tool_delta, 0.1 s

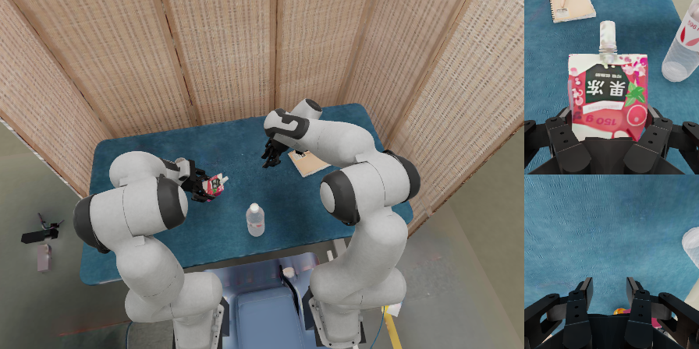R 1 1051 679, -50 86 -11, 9 -8 -99, 40. L -219 1105 578, 70 71 11, 17 -1 -99, 72. Camera 1235, -1 86 50, 100 1 0

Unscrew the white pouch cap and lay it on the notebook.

R466520503497493503501 L500500500500500500460
